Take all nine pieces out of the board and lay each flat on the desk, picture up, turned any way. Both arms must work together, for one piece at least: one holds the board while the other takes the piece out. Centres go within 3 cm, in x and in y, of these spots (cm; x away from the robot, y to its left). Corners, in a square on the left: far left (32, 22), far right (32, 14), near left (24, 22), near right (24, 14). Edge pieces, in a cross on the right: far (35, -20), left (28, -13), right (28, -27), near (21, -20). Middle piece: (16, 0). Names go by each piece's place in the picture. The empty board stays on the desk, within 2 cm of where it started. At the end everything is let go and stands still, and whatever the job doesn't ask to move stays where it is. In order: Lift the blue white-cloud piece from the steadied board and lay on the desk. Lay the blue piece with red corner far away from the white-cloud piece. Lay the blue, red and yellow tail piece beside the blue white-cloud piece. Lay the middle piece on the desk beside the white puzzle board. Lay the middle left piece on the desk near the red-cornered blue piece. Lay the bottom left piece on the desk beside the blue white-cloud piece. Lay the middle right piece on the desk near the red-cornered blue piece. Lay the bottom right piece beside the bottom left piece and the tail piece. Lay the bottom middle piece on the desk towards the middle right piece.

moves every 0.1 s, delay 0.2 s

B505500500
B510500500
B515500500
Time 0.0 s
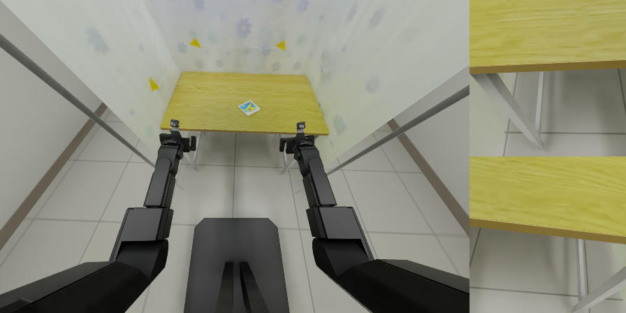C561 R573630351507555583599485501099e580605234 L438627351490553584599515502099e433605233

B518500499
B520500499
B520500499
B520500499
B520501499
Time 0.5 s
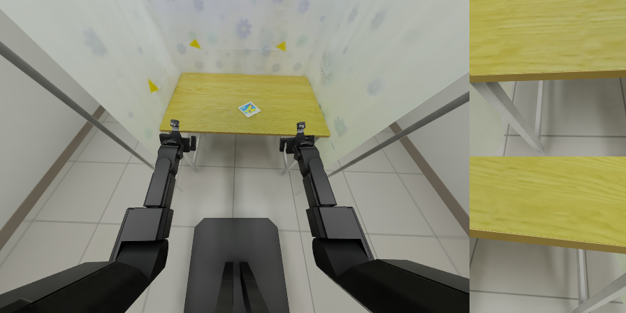C560 R573629350509555583599485500099e578603232 L438626351492553585599515501099e431603234

B520501499
B520501499
B520501499
B520501499
B520501499
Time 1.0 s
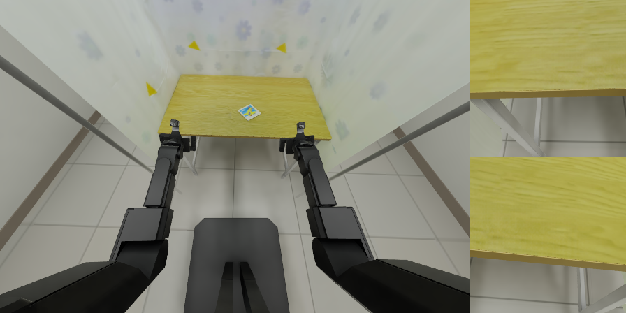C561 R578633351506555584599485503099e587607234 L444630348489553584599515504099e440607230

B520501499
B520501499
B520501499
B520501499
B520501499
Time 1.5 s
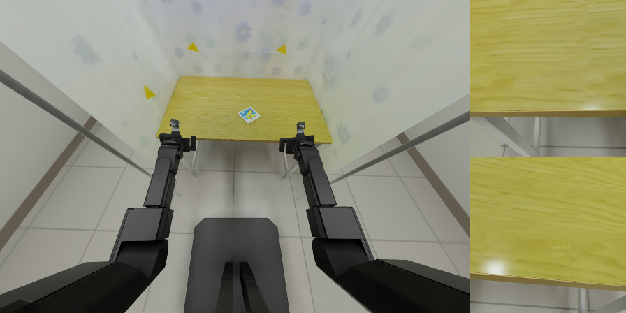C560 R573631352508555583599485501099e580606234 L439628352491553585599515502099e433606234

B520501500
B520501499
B520502499
B520502499
B519502499
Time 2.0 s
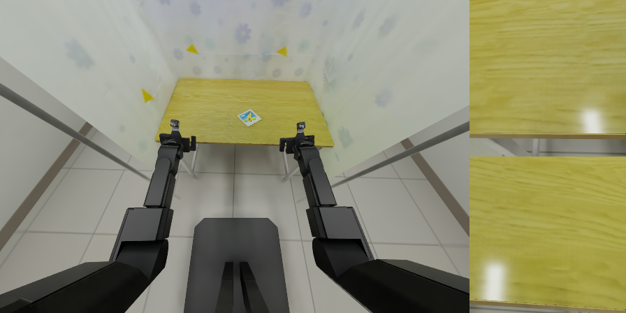C561 R571633352507555584599485502099e579607235 L437630350490553584599515503099e432607232

B519502499
B519502499
B520502499
B520501499
B520501499
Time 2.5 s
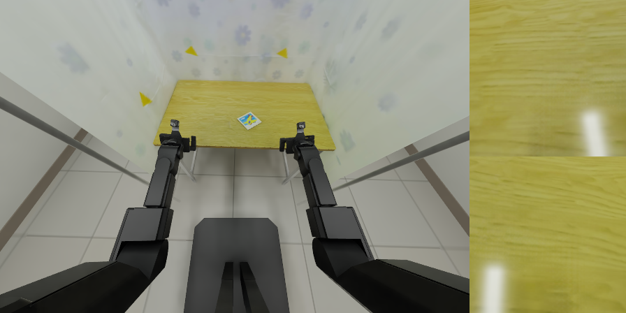C561 R570631352508555583599485501099e577606235 L436628352491553585599515502099e430606234

B520501499
B520501499
B520502499
B520502500
B520502500
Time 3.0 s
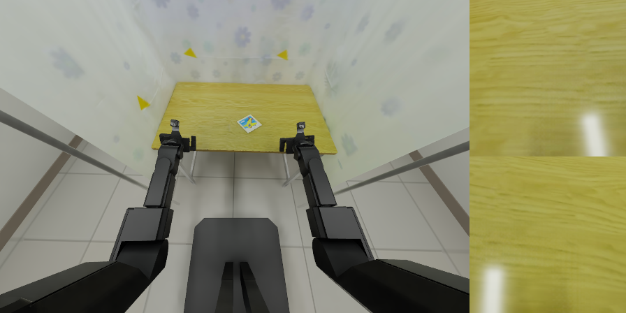C560 R574634353509555583599485499099e579609236 L440631356492553585599515500099e432609238

B520502499
B520502499
B520501499
B520501499
B520501499
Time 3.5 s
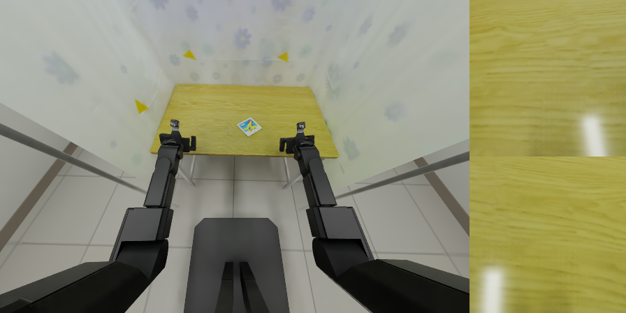C560 R571630351509555583599485500099e577605234 L436627352491553585599515501099e429605235

B520502499
B520502499
B520502499
B520502499
B520501499
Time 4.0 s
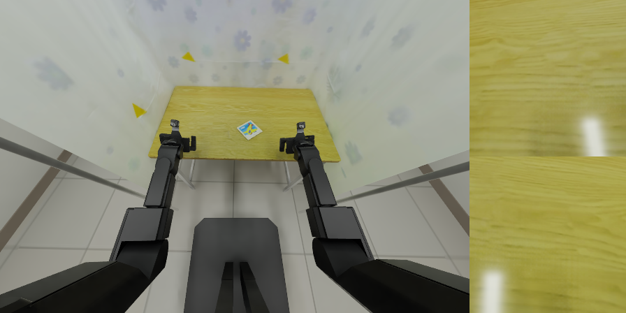C560 R572629352508555583599485501099e579604235 L437626352490553585599515502099e432604234

B520501499
B520501499
B520501499
B520501499
B520501499
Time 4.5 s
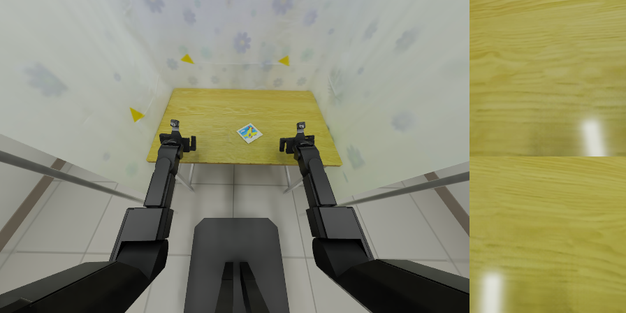C560 R572630351507555584599485501099e580605234 L438627351490553584599515502099e433605233

B519501499
B519501499
B519501499
B520502499
B520502499
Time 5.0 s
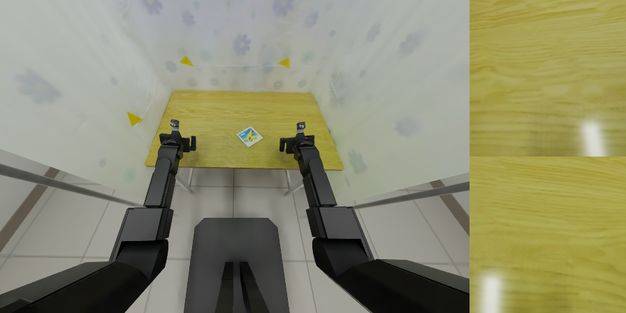C560 R575631356508555583599485501099e581606239 L440628356491553585599515502099e434606238

B520502499
B520502499
B520501499
B520501499
B520501499
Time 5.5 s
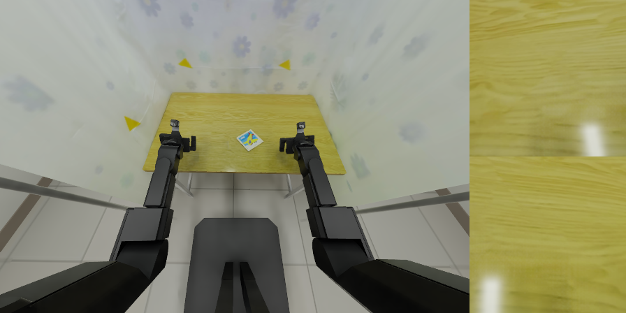C560 R571632352508555583599485501099e578606235 L437629352491553585599515502099e431606234

B520501499
B520501499
B520501499
B520501499
B520501499
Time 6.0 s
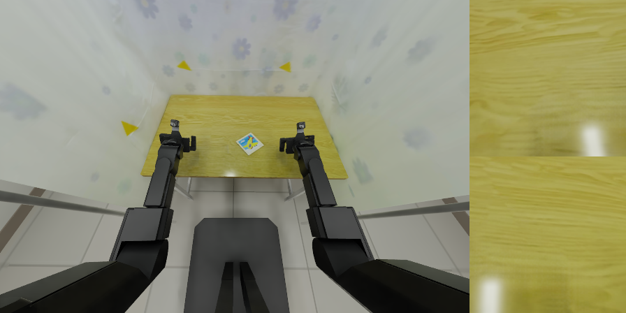C561 R571631352506555584599485502099e580606234 L437628349489553584599515504099e433606232

B520501499
B520501499
B520501500
B520501499
B520501499
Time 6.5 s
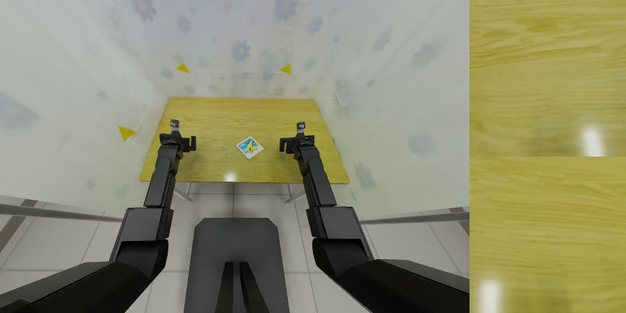C561 R573632351508555583599485501099e580607234 L439629351491553585599515502099e433607234

B520501499
B520501499
B520501499
B520501499
B519501499
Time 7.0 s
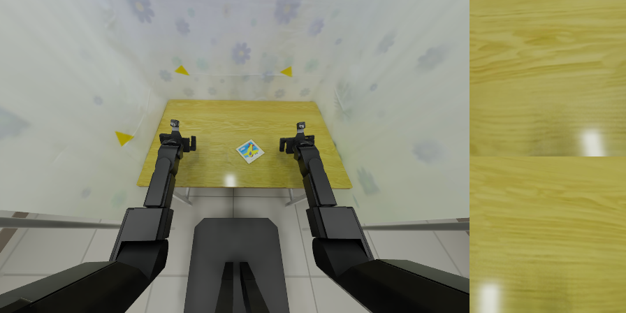C561 R571631351507555584599485502099e579606234 L437628350490553584599515503099e432606232

B519501499
B519501499
B520501499
B520501499
B520501499
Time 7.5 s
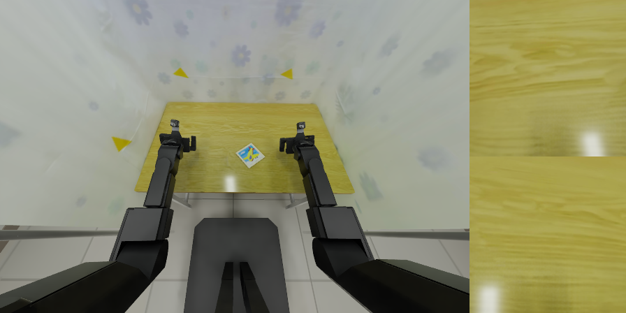C560 R573631352508555583599485501099e580606234 L439628351490553585599515502099e433606234

B520501499
B520501499
B520501499
B520501499
B520501499
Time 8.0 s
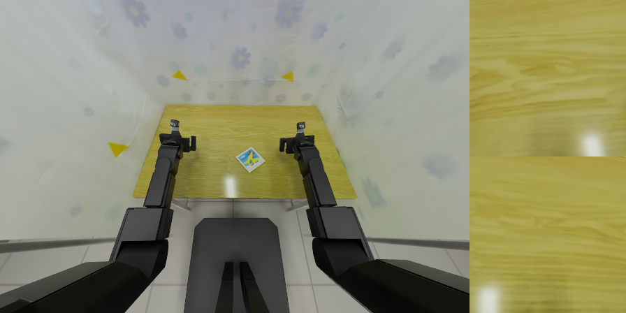C561 R574632349508555583599485500099e580607231 L439629349491553585599515501099e433607232

B520501500
B520501499
B520500499
B520500499
B520500499
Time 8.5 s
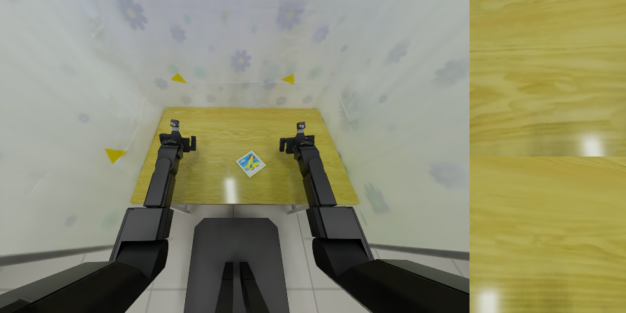C560 R571631352508555583599485501099e578606235 L437628352491553585599515502099e431606234

B520500499
B520500499
B520500499
B520500499
B520500499
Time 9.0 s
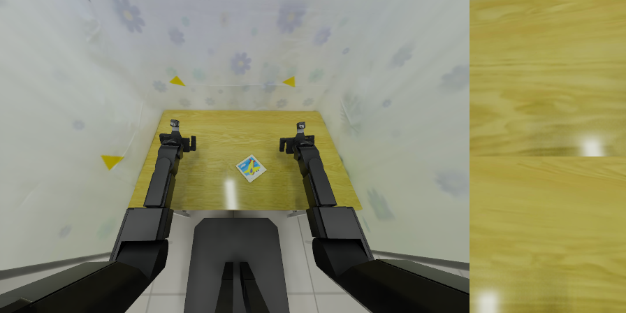C560 R574631352507555584599485502099e582606235 L440629351490553584599515503099e435606233

B520500499
B520500499
B520500499
B520500499
B520500499
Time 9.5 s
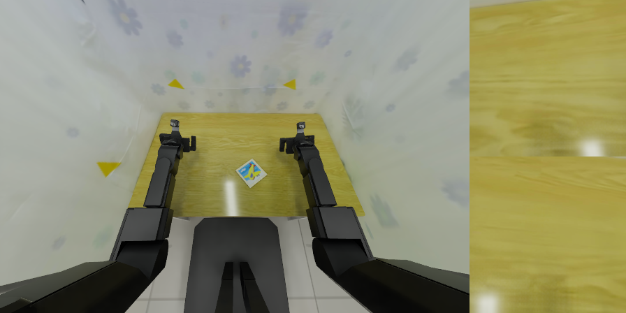C561 R575634353507555583599485501099e582609236 L440631353490553584599515502099e435609235

B519500500
B519499499
B519499499
B520499499
B520499499
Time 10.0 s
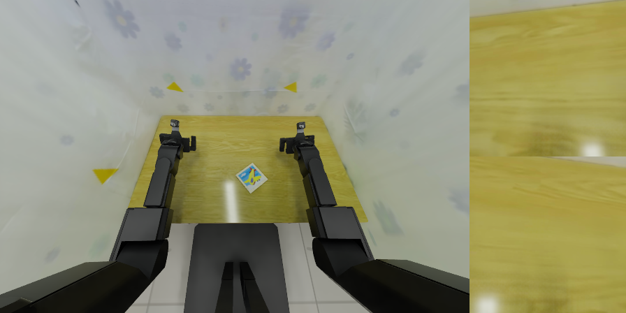C560 R576632351508555583599485501099e583607233 L442629351490553585599515502099e436607233

B520499499
B520499499
B520499499
B520499499
B515499500
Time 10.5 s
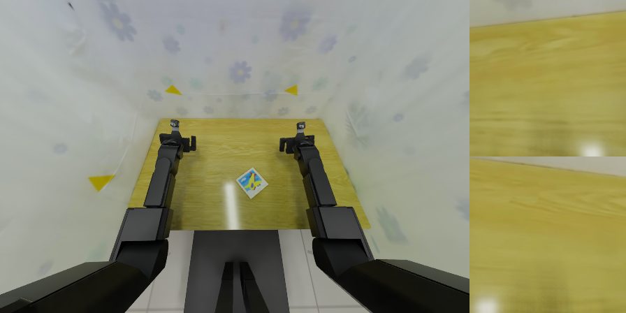C560 R573630351507555583599485501099e580605234 L438627350490553584599515502099e433605232

B510499500
B506499500
hold
hold
hold
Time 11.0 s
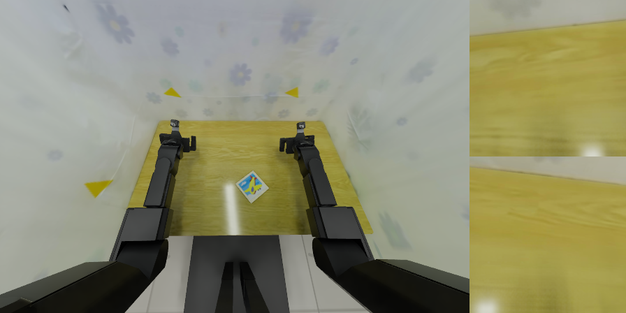C560 R572629350508555583599485500099e578604233 L438627351491553585599515502099e431604233

hold
R497501496500497500460 L506499500499504500460
R494501491499493500460 L512499500498508501460
R491502482498488500460 L512496500498510501462
R490502476498484500476 L514495501499511501482
R488501474498483500492 L517492502499513502500
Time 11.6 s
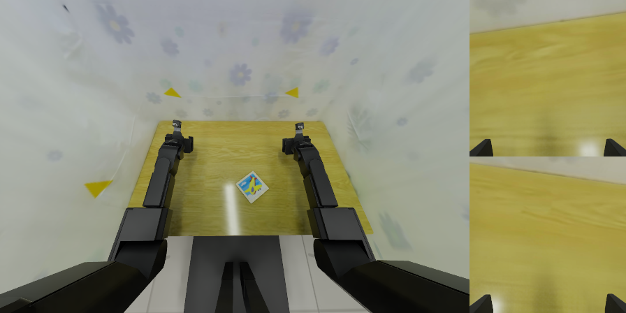C560 R569630349501555583599486508056e580604232 L441628350497555583599514494056e430604233

R487500474499482499500 L522492502498515501500
R485499475499482499500 L523489502498517502500
R487501474498482499500 L523490501498518503500
R486501474498482500500 L523491501498518503500
R487501474498482500500 L524493500498518502500
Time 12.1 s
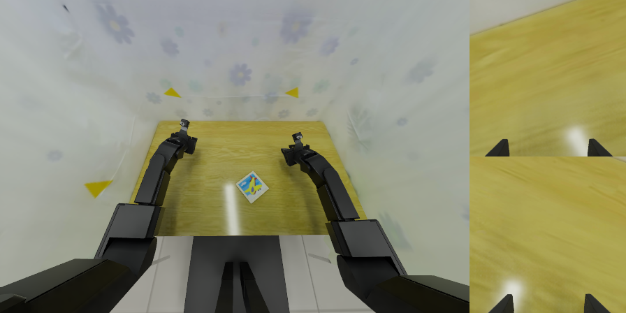C560 R560632335472559576590489542040e593599224 L452626349520561577592515465045e422601237

R486502474498482500500 L523494499497518502500
R486503474498482499500 L522497498496518503500
R485502473498482500500 L520500497497517503500
R485502473498482500500 L520501496496517503500
R485503473498482500500 L520503494496518503500
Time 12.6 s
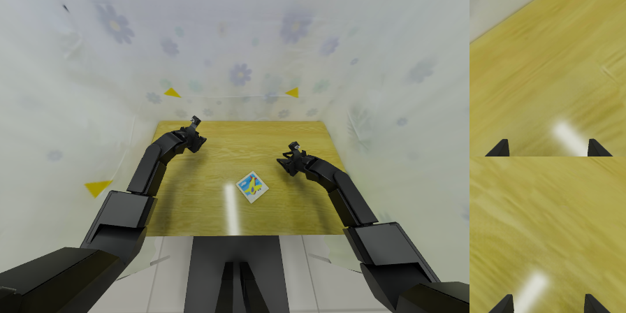C560 R553633324451561562574491567040e603594223 L464623348540564566577515438045e416597244

R485503473498482500500 L519501496497517503500
R486502475498482500500 L517502494496517504500
R487502476497482500500 L518503493496518504500
R487501480498482500500 L517503493496517504500
R488502481498483500500 L517503492496517504500
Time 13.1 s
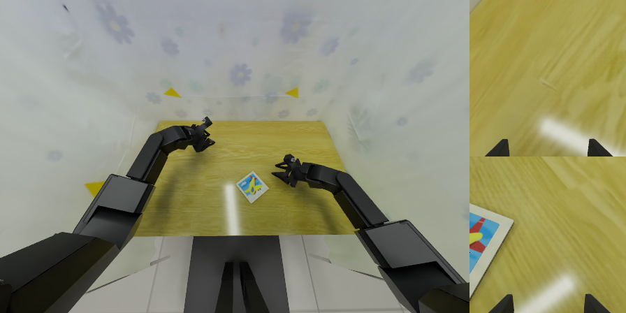C560 R544635309432562539547496588040e610589224 L476622343556569545551514415045e413592254

R490506479497484499500 L517504491497517504500
R491507479498483499500 L516504491497517504500
R494506485498487499500 L516504489496517504500
R498504491499492498500 L517504489497517504500
R501503496499496499500 L519504488497517503500
